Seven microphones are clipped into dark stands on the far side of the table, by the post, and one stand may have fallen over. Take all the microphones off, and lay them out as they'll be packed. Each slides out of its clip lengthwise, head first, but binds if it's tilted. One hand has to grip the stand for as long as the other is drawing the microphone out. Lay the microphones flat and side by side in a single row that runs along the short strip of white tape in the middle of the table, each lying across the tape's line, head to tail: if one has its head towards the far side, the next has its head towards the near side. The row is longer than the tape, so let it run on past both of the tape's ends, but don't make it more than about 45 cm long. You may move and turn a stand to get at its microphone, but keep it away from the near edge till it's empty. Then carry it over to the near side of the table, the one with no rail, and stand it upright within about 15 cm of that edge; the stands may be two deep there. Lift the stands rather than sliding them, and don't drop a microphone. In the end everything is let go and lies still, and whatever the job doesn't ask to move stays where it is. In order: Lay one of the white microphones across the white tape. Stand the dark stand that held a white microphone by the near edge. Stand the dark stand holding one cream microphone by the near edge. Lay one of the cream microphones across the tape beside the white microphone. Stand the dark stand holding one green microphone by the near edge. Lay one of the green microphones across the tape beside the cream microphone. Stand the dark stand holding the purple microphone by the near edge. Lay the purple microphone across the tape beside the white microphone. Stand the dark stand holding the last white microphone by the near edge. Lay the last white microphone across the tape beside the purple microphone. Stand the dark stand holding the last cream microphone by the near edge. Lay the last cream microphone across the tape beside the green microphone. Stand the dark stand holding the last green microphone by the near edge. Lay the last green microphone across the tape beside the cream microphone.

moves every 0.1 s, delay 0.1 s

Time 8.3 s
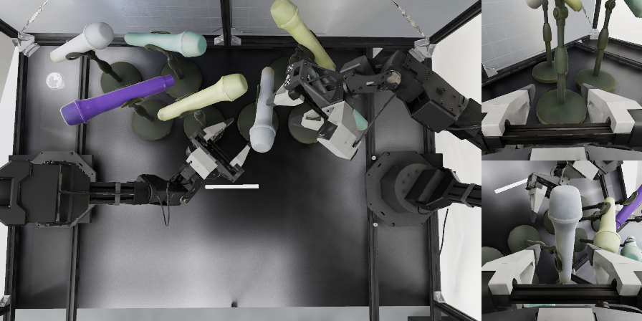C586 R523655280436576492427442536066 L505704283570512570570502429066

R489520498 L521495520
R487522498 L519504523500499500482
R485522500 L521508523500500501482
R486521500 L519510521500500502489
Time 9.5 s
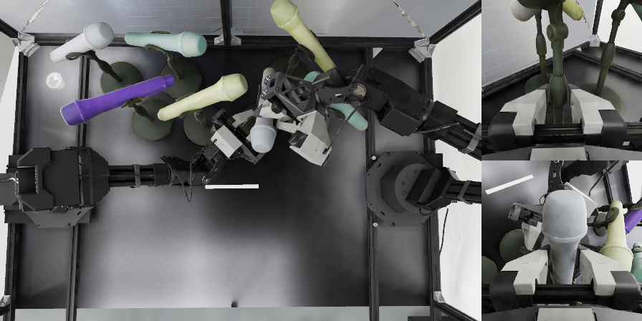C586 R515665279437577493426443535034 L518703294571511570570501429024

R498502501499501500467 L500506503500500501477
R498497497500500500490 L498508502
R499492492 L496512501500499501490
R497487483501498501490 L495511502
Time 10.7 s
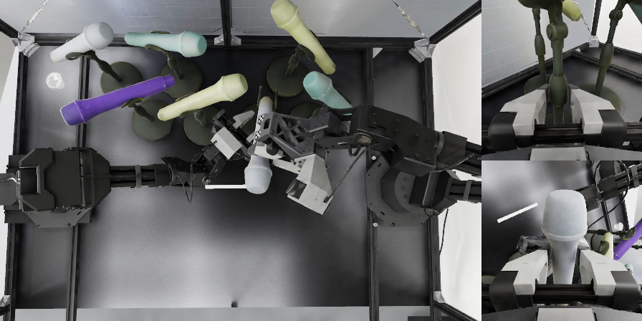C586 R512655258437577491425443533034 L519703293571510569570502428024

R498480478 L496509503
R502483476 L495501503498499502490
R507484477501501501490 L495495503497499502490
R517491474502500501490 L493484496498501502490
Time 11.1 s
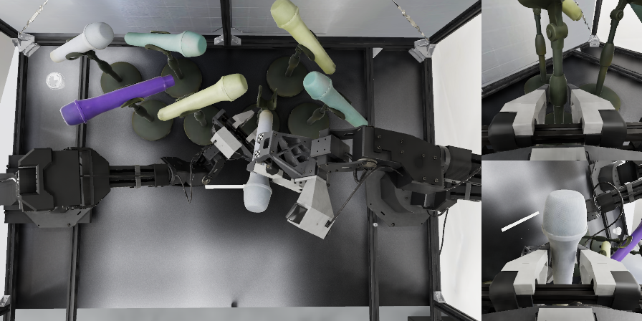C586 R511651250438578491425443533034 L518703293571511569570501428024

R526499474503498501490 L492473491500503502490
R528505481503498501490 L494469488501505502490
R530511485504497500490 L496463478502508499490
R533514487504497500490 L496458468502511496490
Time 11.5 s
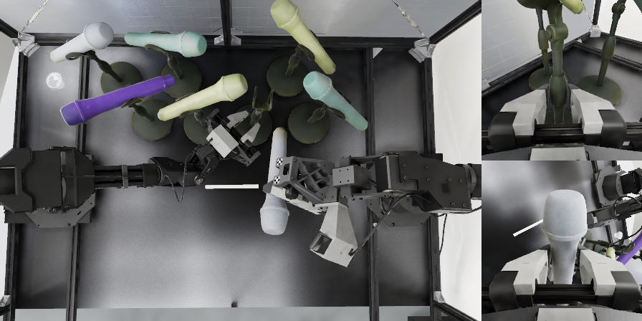C586 R520651241437577491424442530034 L514701292572519567568505427024

R530513490504497499490 L497459468502512495490
R530517493504497498490 L498463464502512495490
R532522495505497496490 L497468464501512496490
R531524496505497495490 L496470467501511495490
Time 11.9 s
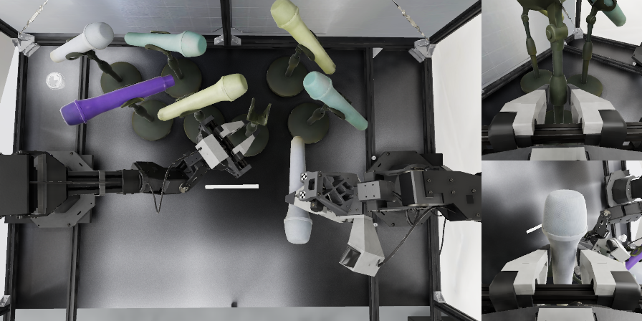C586 R531656236439578491422442524034 L511694282579519558559505419024

R530526499505498494490 L496472466501510495490
R529530502505498492490 L497472464501510495490
R529531503505498492490 L498472462501510495490
R527534505505499490490 L498475462501510494490
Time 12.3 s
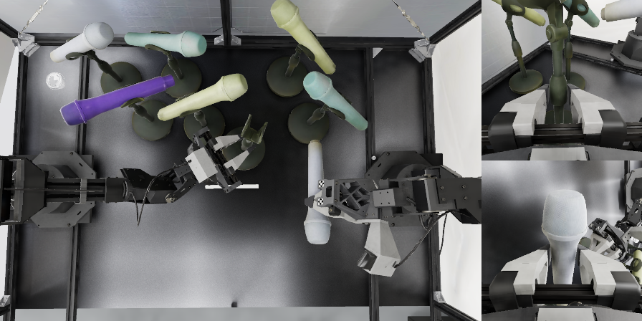C586 R541664235444583493418446519034 L508691272585519550550505413024

R525537506506499488490 L498476463501508494490
R524538508506500486490 L497478465501507494490
R524538509506500485490 L497478465501507494490
R523538511507500484490 L497481465501507495490
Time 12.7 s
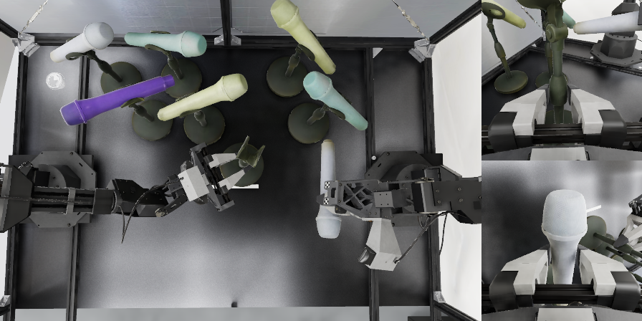C586 R550675236456590497411457515034 L506688261589518542542504409024

R521538512507500483490 L497481465501507495490
R520539512508500483490 L496482464501508495490
R518540513508499483490 L496482463501509495490
R515539513509497484490 L494483463501509496490
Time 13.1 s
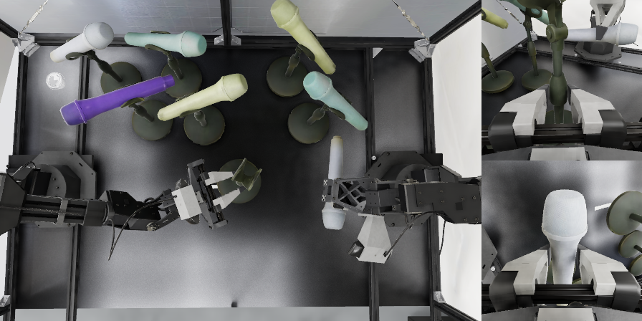C586 R556686239473596504405473512034 L504688250592517534534504406024

R508539512510495486490 L494482463501509495490
R502540510510492487490 L494482463500509495490
R485531506508491491490 L493482463500509495490
R472522503507491494490 L493482465500509495490
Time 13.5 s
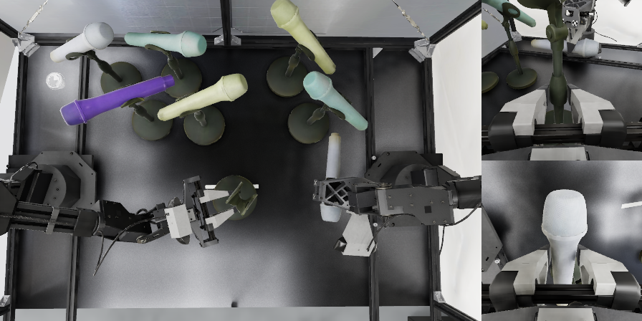C586 R558698242487599511401487505034 L501687238595517525525504403024

R464514502506491496490 L494482466500509495490
R461509499505493496490 L494485464500509495490
R459506498503495495490 L493487461500510495490
R463504497502497496490 L494488463500510495490
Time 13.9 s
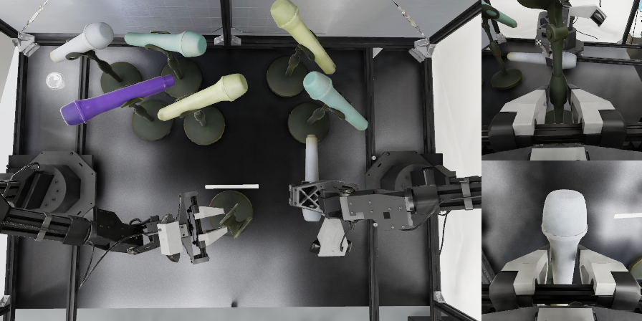C586 R546704242492598515400492497034 L498687228597517516516504401024

R464501497501498496490 L495488463500510495490
R461499497500499497490 L496489464500510495490
R461497497 L497489464499510495490
R461499498500501498490 L498493464499509495490
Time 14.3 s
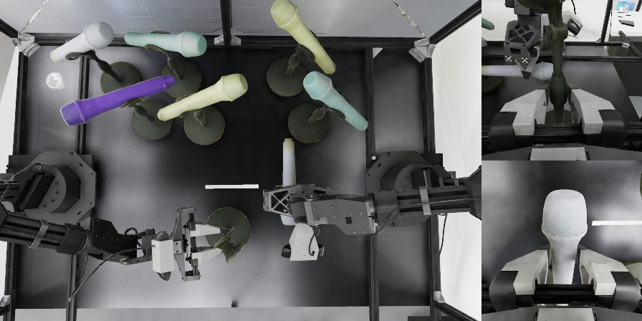C586 R532704239496599515400496495034 L496687217599516506505504400024

R461500499500501497490 L499498464499509495490
R464504499499501498490 L501500467499509495490
R467506500499501499490 L502501469499508495490
R470514501499502499490 L502504473499507495490
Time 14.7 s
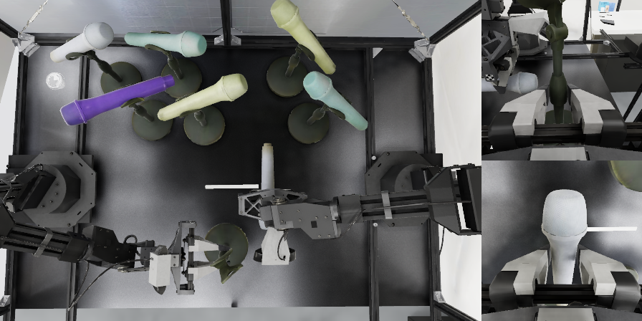C586 R519705237499599513400499497034 L494690207599515496496503400024

R473520502 L502507475499507496490
R487526505 L502509481499505496490
R499527507501500499490 L502507486499504496490
R506525509502500498490 L502505489499503496490
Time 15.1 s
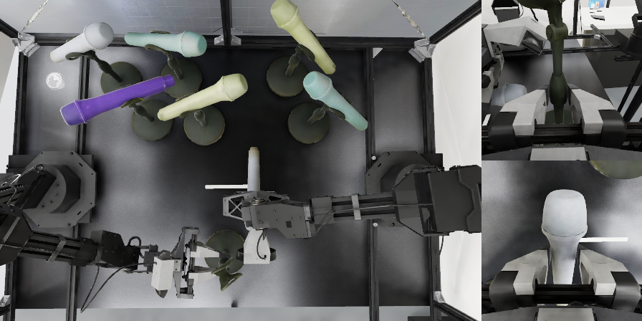C586 R512713236500599511400500497034 L494697202598515491490503401024

R509522509502501497490 L501503491500502496490
R507516509502500498490 L501501492500502497490
R504512508 L501499492499502496490
R502511507 L502500492498501497490
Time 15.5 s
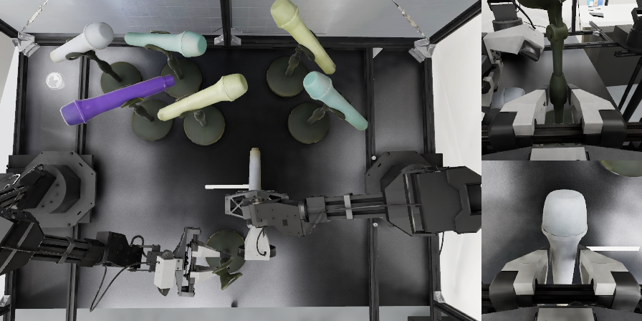C586 R513720236502599512400502497034 L494702201598515490489503401024

R501511507 L502500493499501497490
R501510507 L502499492499501497490
R501509506 L502500492499502497490
R501508506 L502504492
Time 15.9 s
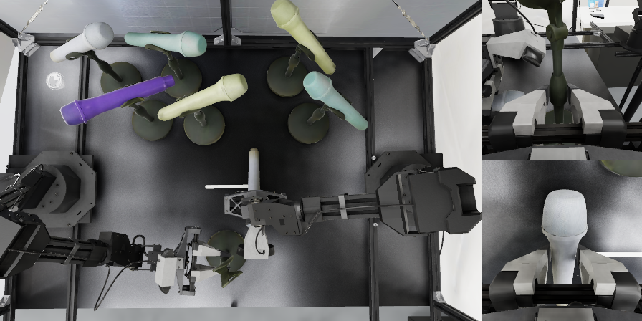C586 R513724236502599512400502497034 L494703201599513491490502401024

R501508507 L502506493
R501505506 L501505493
R503503506 L499505493
R502501507 L499505494
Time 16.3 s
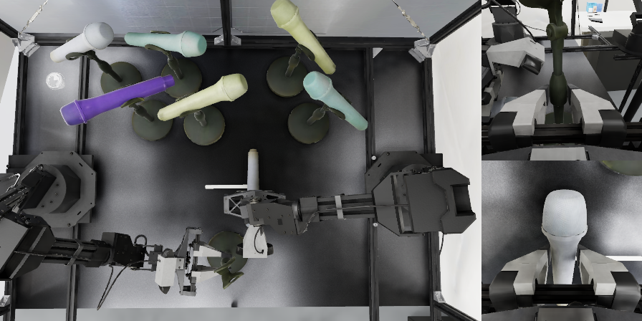C586 R512726236502599512400502497034 L495703201599511490490502401024

R502502507 L500505494
R503501506 L499505494
R503501507 L499504494
R503502506 L499504494
R503502505 L500505494
R503502505 L499505494
R502500504 L499505494
R502501505 L499505494
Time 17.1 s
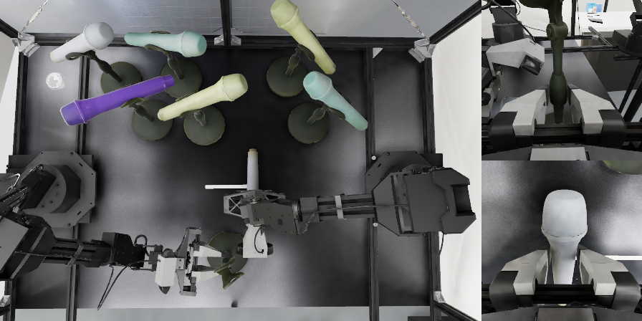C586 R512726236501599513400502497034 L495703201599510490490502401024

R501500503 L499505494
R501500502 L499505494
L499505494
L499505494
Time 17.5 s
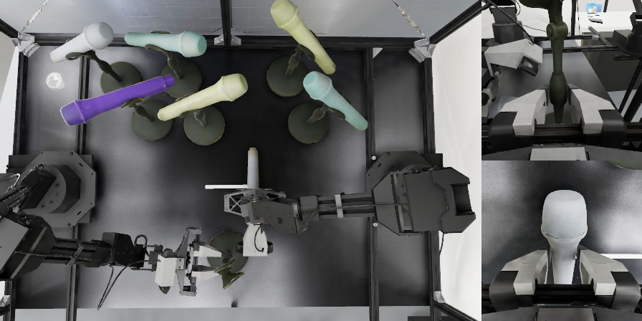C586 R512726237502599513400502497034 L495703201599510490490502401024

L499504494
R501500500500500500516 L499504494500501501524
R500500500500500501516 L499504494500501501524
R500500500500500501513 L500503494500501501519
R497498498 L500498495
R497498497 L501496495
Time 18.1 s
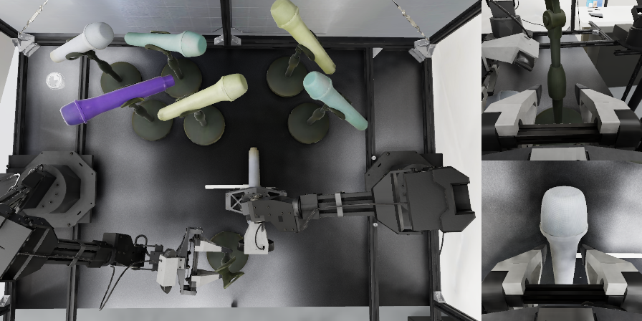C586 R513727238502599514400503498048 L495706200599513490489503401047

R498498497 L501496497
R499498497 L501497498
R496486497 L495497501
R494475497499500502500 L489498504
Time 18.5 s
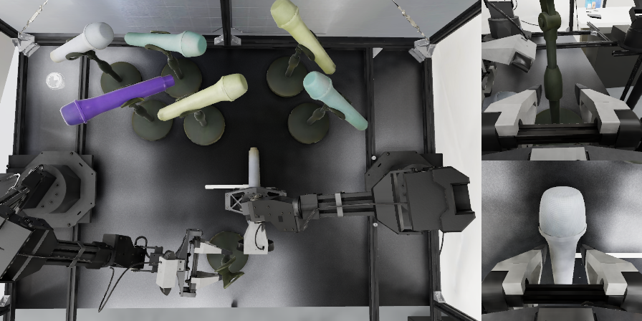C586 R513727238502599514400503498048 L495705199599513489489502401047

R493461497 L484499504
R493452497499499503500 L481496503
R495464498 L486496502
R496468499 L481496504
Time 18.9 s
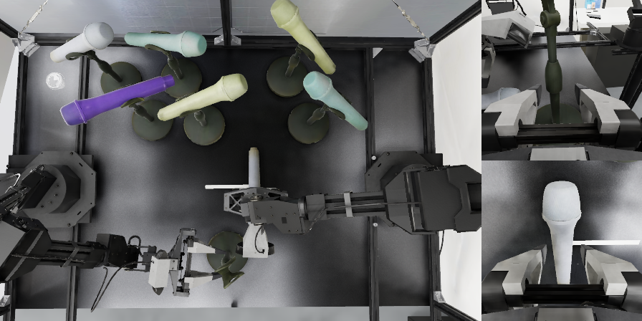C586 R513717238502599513400503499048 L490705200599512489489503401047

R496468500 L474494505
R502470506498501505517 L468493508501500501500
R508475512497503507517 L467493509
R510481520496507512510 L473491517500499503500
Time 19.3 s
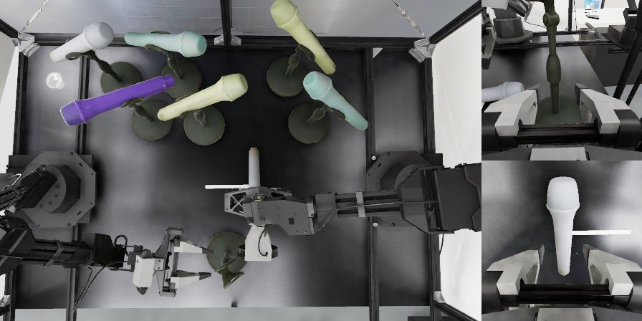C586 R514709238500599512400500499059 L482703201599512489488502401047

R507485526496509517500 L478490524500499506500
R504488526496511519500 L487487532499500508519
R503492523496512519500 L494487539499499509519
R501494520495513519500 L500485540499498508511
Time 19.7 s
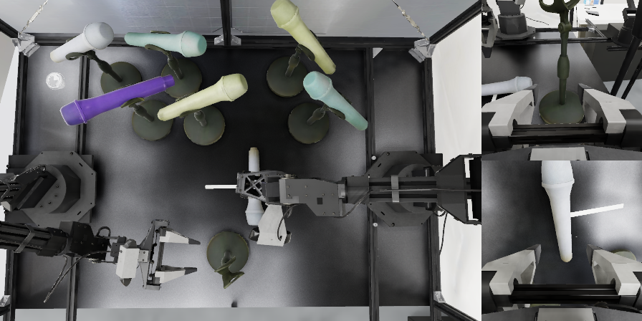C586 R517705246483598508402482510064 L476697208598518488488499401059

R499494518495514518500 L501483537499499508500
R496494516495514517500 L503480532500501507500
R494493513495514515500 L505477531501501507500
R495495509496510511500 L505481522501500505500
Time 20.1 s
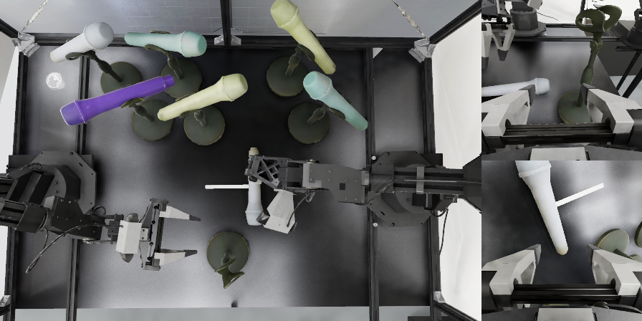C586 R516704252464593508411463527064 L477690220596526488489496401065

R494495510496511511500 L505480523501500506500
R492495511494513513500 L504478525502501508500
R494496509496510510500 L504484522502500506500
R493496510495511510500 L504483524502498507500
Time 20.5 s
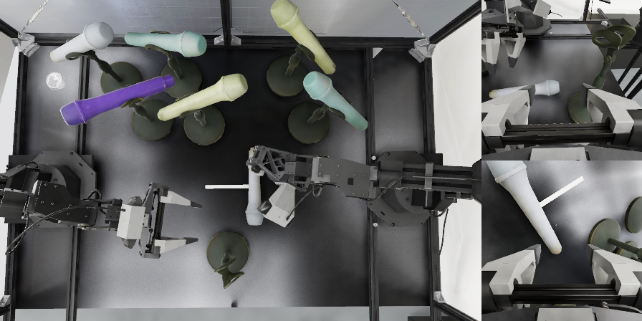C586 R514703255453588509421454541064 L478682228594533488488497401065

R491497511494513511500 L505481526502498509500
R488497514493515514500 L503478534501495510500
R488498515493515514500 L502478537501493509500
R489499514492514515500 L499479536501493508500
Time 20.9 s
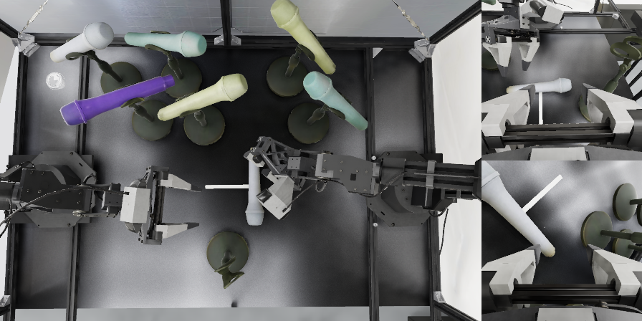C586 R511702258443581511436447556064 L478676237590543492492497400065

R489499515492514515500 L497478536501492508500
R490499516492514516500 L497480536501492509500
R491500515492513517500 L498481537502491509500
R492500513491511516500 L499482535502492509500
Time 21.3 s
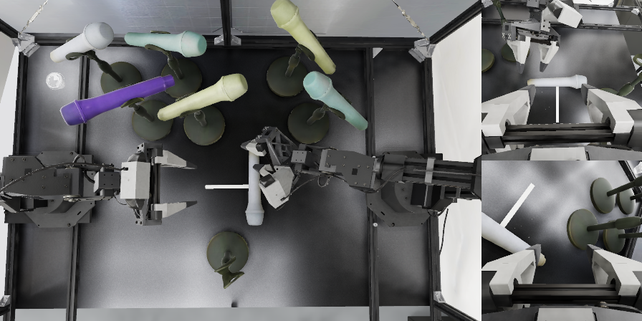C586 R507701263430570515457443570064 L477668249585552500501498400065

R492499512491509516500 L499482533503492509500
R492499510492506515500 L499482532504492509500
R491499510492506514500 L499482531504493509500
R489499510490507514500 L499482531505493509500
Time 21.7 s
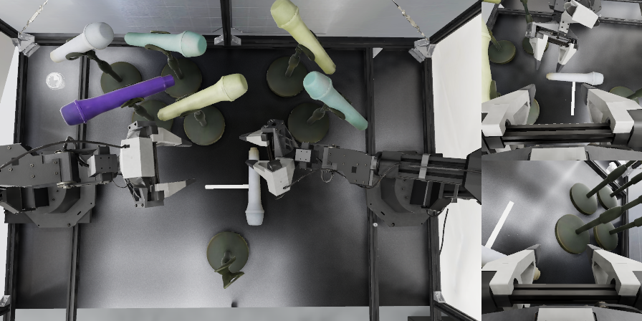C586 R504699266419556517478445580064 L476662259579560509510502401065

R488497510489507515500 L499483531505492509500
R486496512488507515500 L499483531505492509500
R485495514488508515500 L499484532505492509500
R484494515488508514500 L499486532504491509500
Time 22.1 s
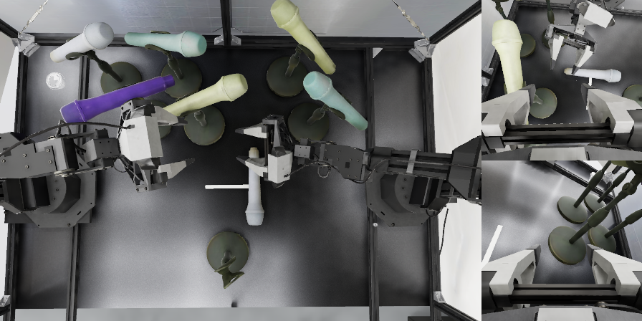C586 R500697270412544517495454589064 L476656269571567519517510402065

R482491517488508515500 L499487532504491509500
R484494518487508515500 L499490531504491509500
R486498518487508514500 L499491533505490509500
R487499519487507514500 L502497532504491508500
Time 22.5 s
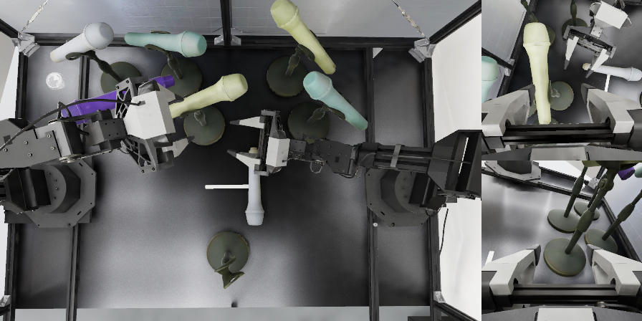C586 R496696275407532520510470595064 L475651279561573530525517405065

R489500518487506513500 L506501528503492506500
R491500516490505510500 L506504523502494505500
R493501512493504508500 L506507515501496503500
R495502509494503506500 L505509511
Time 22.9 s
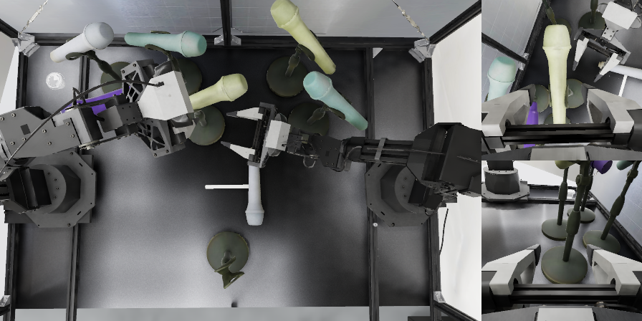C586 R493696280405523523520486597064 L477652287553576536531523408065

R496502507495503505500 L504509508
R497502507496502504500 L504508507
R497501507497502504500 L503510507500499501500
R496500507497502504500 L502512506
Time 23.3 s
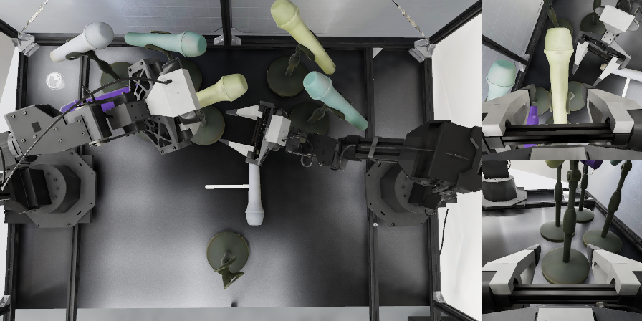C586 R493697282405520525524493597064 L479654288553576537531523408065

R496501506497502504500 L501512507
R497501506497502503500 L501511506
R497500504 L500508506
R497498503 L499505504
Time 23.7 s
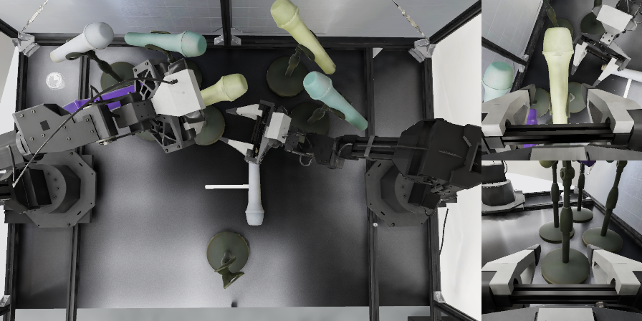C586 R493698283405519526526497597064 L480656289553576537531523408065

R498499503 L498504504
R498499503 L498505504
R498499503 L498504504
R498498503 L498504504
L498503503
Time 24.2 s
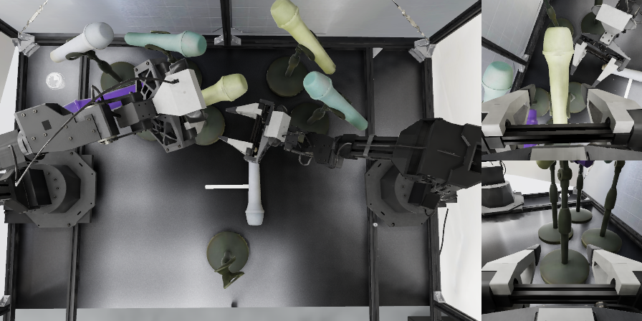C586 R492698284405518526526498596064 L480657289553576537531523408065

L499503502
L500501501
hold
hold
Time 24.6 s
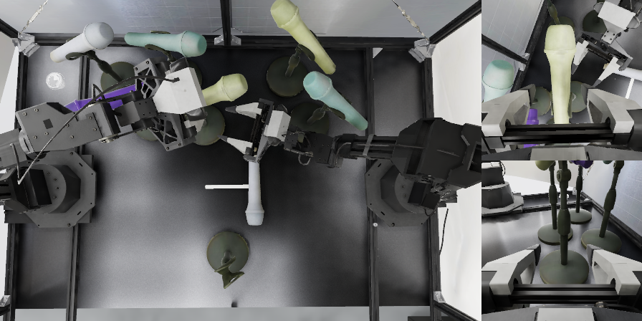C586 R492698284405518526526498596064 L480658290552577538532523408065

hold
R487496504500500501500 L503509504
R474492507501499502500 L506519508
R469497509 L509522509
R469501508 L510520509500501499500
R473504507500500500482 L511516507
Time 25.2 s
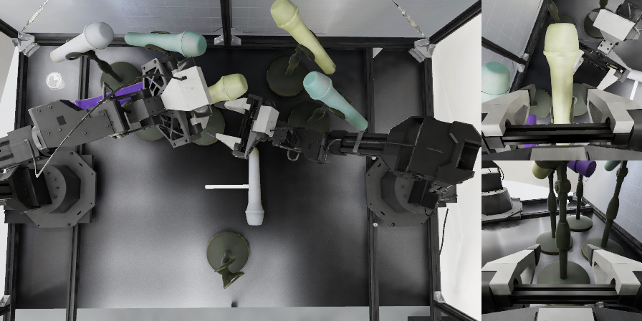C586 R484696287405515526526498597064 L482663293552577538532523408065

R477504506500500499482 L511512506
R482504503499500499490 L509508504
R487501502 L508503503501501499500
R491502500 L507500503501501498491
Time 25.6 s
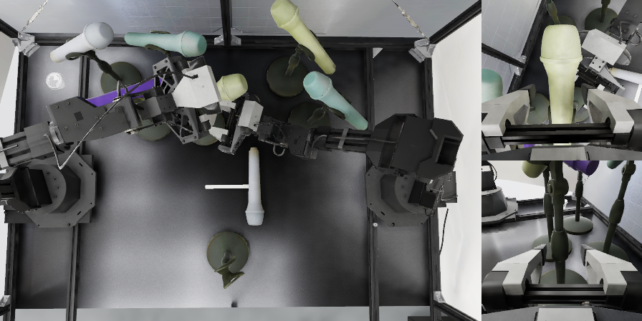C586 R477698290405516527527498596048 L485668294552577537532523408065

R492500499 L506499502501501498491
R495500498500500500460 L503497502501500499460
R497498497501499500460 L502498501501500500460
R498498497500499500467 L501496501501501499460
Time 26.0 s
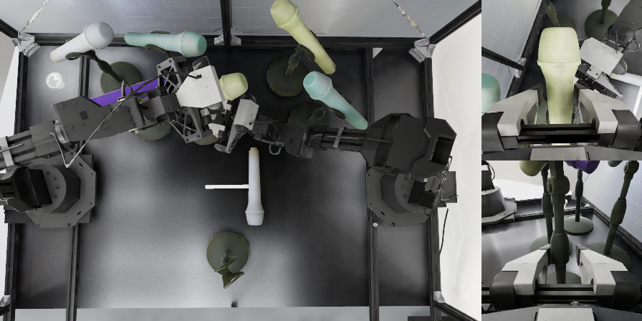C586 R475699291405516527527498596029 L487669295553576537531523408039

R499498498501500500477 L501496500500501499468
R499498498500500500476 L501496500500500499468
R499499499500500500476 L502496500501500499468
R501502498 L505490500
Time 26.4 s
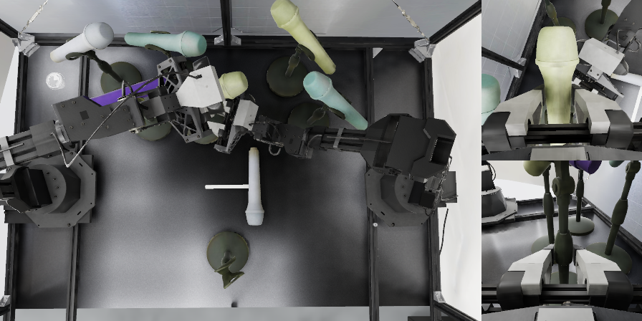C586 R475699291405516527527498596024 L487669295553576537531523408034

R503504497 L508484501
R503505497 L516478501501501498490
R503506497 L522474502501501497490
R502507496 L528471502501502496490
